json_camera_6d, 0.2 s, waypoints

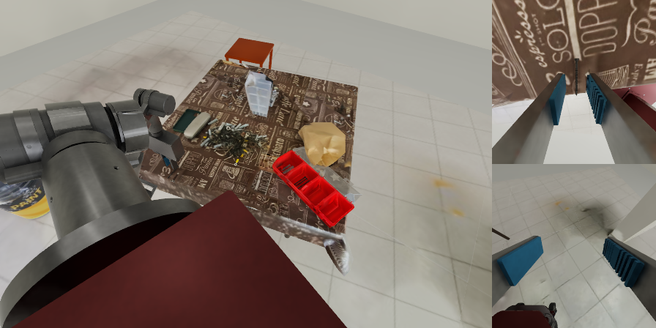R 660 443 487, 59 8 80, 59 64 -49, 74. L -282 0 880, 1 60 80, 88 38 -30, 25. Base. Head 52 53. Camera 747, 0 -61 -79
{"right": {"position": [0.660, 0.443, 0.487], "rotation": [0.554, -0.761, -0.336, 0.586, 0.644, -0.491], "gripper": 0.074}, "left": {"position": [-0.282, 0.000, 0.880], "rotation": [0.484, -0.701, 0.524, 0.875, 0.382, -0.297], "gripper": 0.025}, "base": [0.000, 0.000, 0.000], "head": [0.914, 0.918]}

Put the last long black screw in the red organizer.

{"right": {"position": [0.660, 0.443, 0.487], "rotation": [0.555, -0.761, -0.336, 0.587, 0.644, -0.491], "gripper": 0.074}, "left": {"position": [-0.282, 0.015, 0.895], "rotation": [0.484, -0.701, 0.524, 0.875, 0.382, -0.297], "gripper": 0.025}, "base": [0.000, 0.000, 0.000], "head": [0.913, 0.919]}
